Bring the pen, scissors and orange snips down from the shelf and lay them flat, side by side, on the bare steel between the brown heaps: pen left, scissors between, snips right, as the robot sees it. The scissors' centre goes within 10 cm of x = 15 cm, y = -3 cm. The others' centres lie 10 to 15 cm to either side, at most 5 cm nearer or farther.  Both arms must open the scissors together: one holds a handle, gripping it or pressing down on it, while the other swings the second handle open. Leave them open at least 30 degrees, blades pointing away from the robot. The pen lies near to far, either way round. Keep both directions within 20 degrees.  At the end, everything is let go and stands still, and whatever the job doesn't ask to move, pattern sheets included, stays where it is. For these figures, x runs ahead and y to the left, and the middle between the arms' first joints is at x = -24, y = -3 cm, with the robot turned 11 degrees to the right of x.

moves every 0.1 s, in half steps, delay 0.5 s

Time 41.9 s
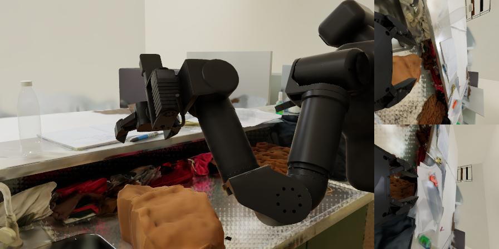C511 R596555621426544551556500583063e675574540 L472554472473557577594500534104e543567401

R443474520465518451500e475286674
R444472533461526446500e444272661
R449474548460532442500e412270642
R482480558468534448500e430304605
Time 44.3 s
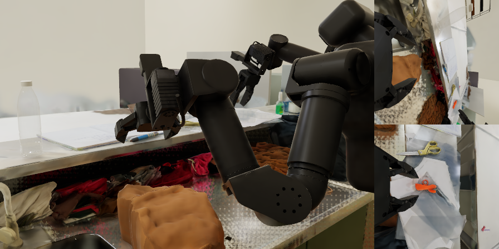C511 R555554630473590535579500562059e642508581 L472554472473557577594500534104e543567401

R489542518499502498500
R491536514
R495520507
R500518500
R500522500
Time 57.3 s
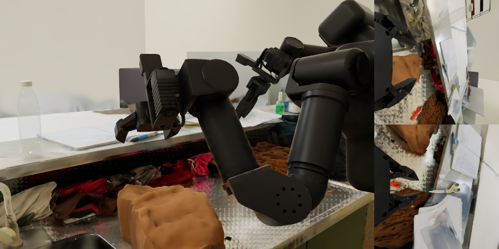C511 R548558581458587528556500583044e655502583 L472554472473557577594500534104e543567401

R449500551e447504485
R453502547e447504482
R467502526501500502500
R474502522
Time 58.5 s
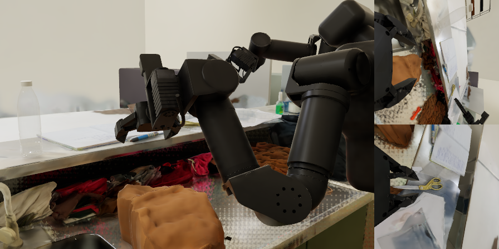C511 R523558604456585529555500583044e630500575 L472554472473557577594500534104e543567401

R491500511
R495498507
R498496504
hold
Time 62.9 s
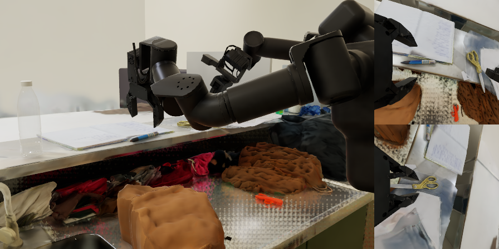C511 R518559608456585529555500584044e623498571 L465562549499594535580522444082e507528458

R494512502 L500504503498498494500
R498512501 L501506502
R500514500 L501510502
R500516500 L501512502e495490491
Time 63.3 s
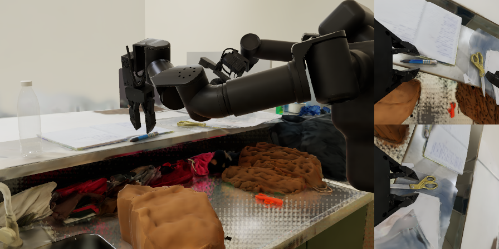C511 R516562609456585529555499584044e620499569 L463564549504595531584513447040e508524462

R500514500 L503512500e494488490
R501512502 L495506494
R500512500 L499504498
R502514499 L501508502
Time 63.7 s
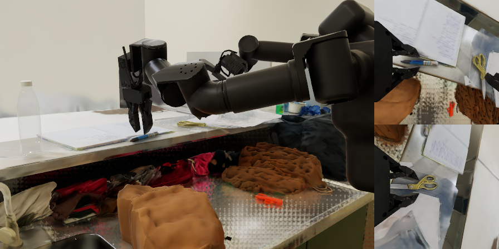C511 R515564610456585529555499583044e618499568 L462565549506596529585510448033e508522464

R503514500 L502512499
R501512502 L502514499
R501512502 L503512500e496492495
R501512502 L503510500e496490495
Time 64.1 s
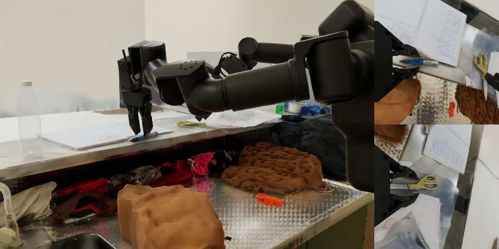C511 R515566610456585529555499583044e618501569 L463567549506595529585510448033e507521463

R502512499 L496506495
R501512502 L500506500
R501512502 L501508502
R501510502 L503508500
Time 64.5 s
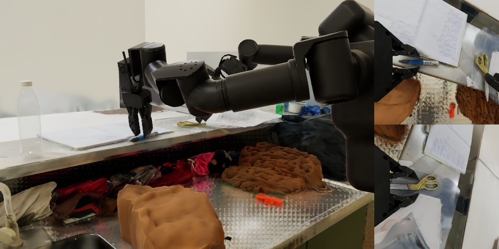C511 R515568610456585529555500583044e619501569 L463570550507595529585509448033e507521462

R501506502 L503506500
R501504502 L503504500
L503504500
L503504500
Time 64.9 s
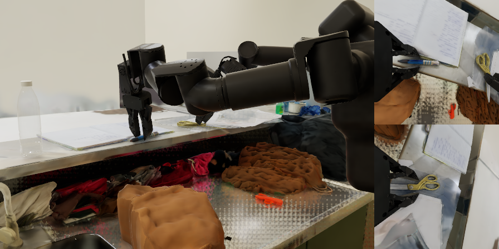C511 R515569609456585529555499584044e619502569 L462571549506595529585510448033e507521462

L503504500
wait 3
R500500500500500503460 L500502500500500500468
R500500500500500503460 L500502500500500500468
R502500499500502500467 L499502498498500501478
R502500499502500499481 L500502497498500501486
R499500498500500500480 L499502498500500500486
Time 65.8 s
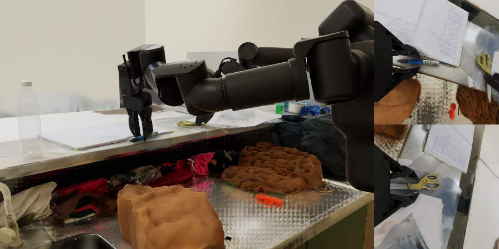C511 R515570610457585529555500583044e619503569 L463571549506595529585510448033e507521462

R499500498500500500481 L500502500499500498486
hold
hold
hold
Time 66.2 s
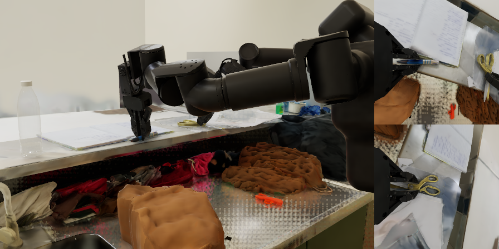C511 R516570610456585530556500583021e620503570 L463571549506595529585511448016e507521462

hold
L502462496
L508422493
L535406485503516503490
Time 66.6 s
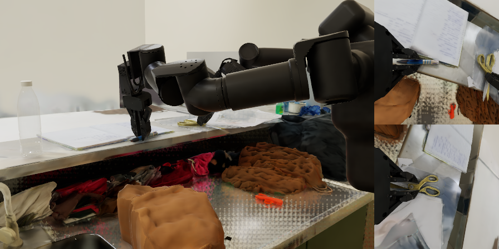C511 R516570610456585530556500583021e620503570 L463571549507595529585510448016e507520462

L564416476504532505490
L576430465503536503490
L576434462501538502490e481464439
L575434464501538502490e485456444
L566426460502536506490
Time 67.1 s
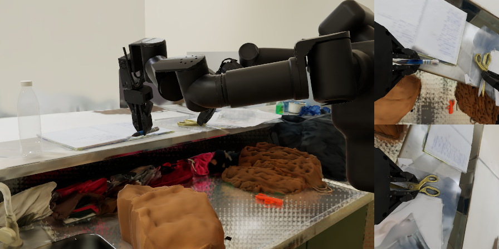C511 R515570610456585530556500583021e620503570 L467561547509596527583508444016e506517459

L575426464503536503490
L576430465504536502490
L542454481504522502490e499470477
L509478495503506503490e499476487
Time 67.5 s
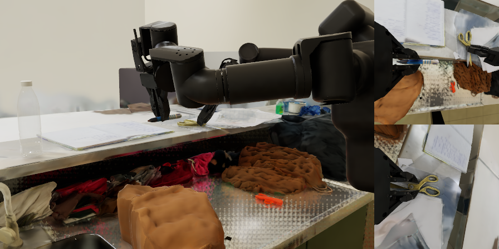C511 R515570610456585530556500583021e620503570 L483551541516596524567508426016e503514450

L494490500
L498490501
L498492501
L498492501
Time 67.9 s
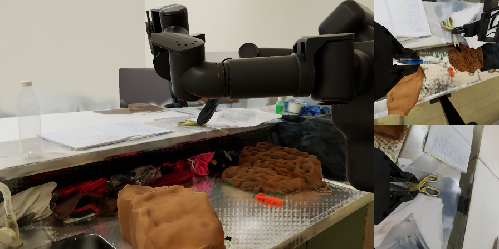C511 R515570610456585530556500583021e620503570 L498539534522596520546508412016e501509443

L500496500
hold
hold
hold
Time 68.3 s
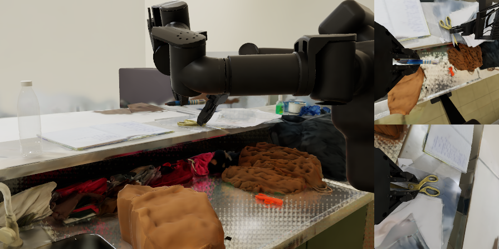C511 R515570610456585530556500583021e620503570 L498538533521596520545509411016e501507442

hold
L498504501e500502500
L500518503500506503490e500510500
L501540502498514504490e500520503
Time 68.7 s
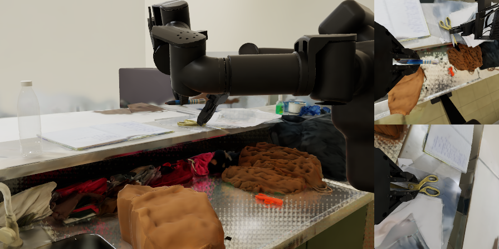C511 R515570610456585530556500583021e620503570 L498538533520596521545510411016e501507442

L506564500495518504490e500532503
L508584501494522505490e501540504
L516600500495530507490e503548503
L522614494494534505490e506556500
L531626486493536504490e507562499
L541634480494540502490e512566495
L550638472493542501490e515568492
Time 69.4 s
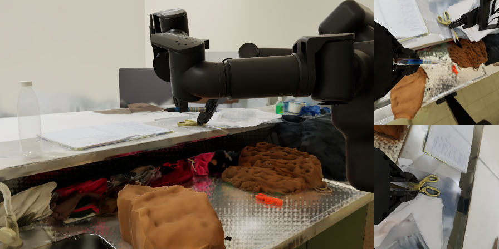C511 R515570610456585530556500583021e620503570 L498548534518597517532510406016e501512442

L559638461493544498490e518568490
L568636453493546495490e519568486
L574632445493544492490e522566483
L579624438495544491490e524562479
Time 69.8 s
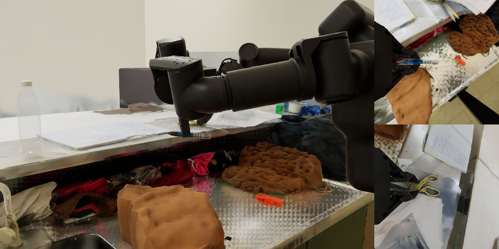C511 R515570610456585530556500583021e620503570 L503571532515598510505509401016e503523442

L579612433495542488490e526556478
L578598431497538487490e526552478
L574584432497532487490e524546476
L566570436495528488490e521538479
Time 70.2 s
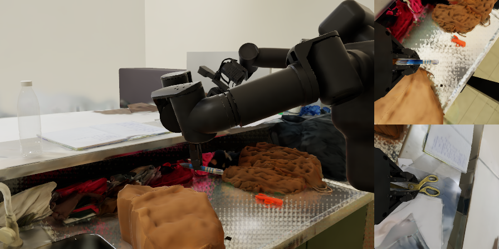C511 R515570610456585530556500583021e620503570 L515597524517598501471506404016e506536439

L557554447496524490490e518530484
L545540460498518491490e515522487
L529524475500510494490e509514489
L512510489e505506493
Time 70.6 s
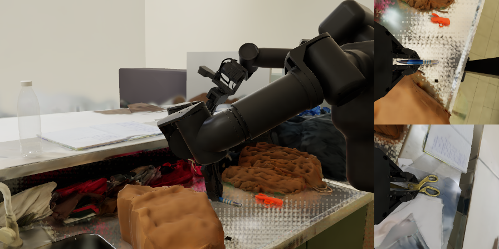C511 R515570610456585530556500583021e620503570 L528615513522597494448507415016e510545436

L505502496
hold
hold
hold
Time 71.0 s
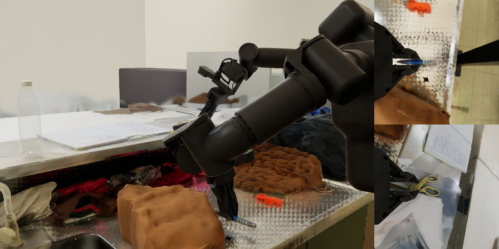C511 R515570610456585530556500583021e620503570 L538625503527596489435509424016e513550433

L502504499
L502508499
L500510500
L502510499
L502510499e491488505
L502510499e490486506
L493506498
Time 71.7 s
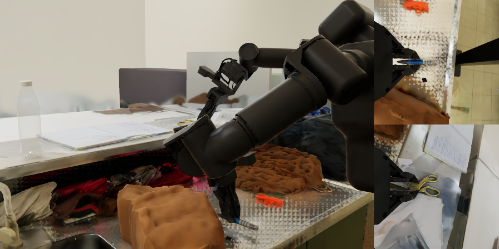C511 R515570610456585530556500583021e620503570 L538626502527596489435510424016e514551432

L496508501
L499508498
hold
hold
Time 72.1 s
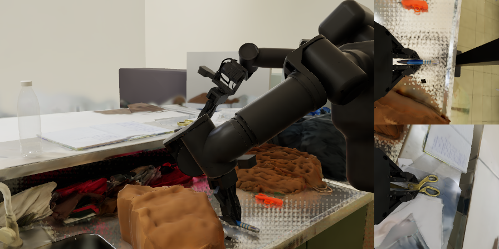C511 R515570610456585530556500583021e620503570 L539628502528595490435511425016e514550432

hold
hold
hold
hold
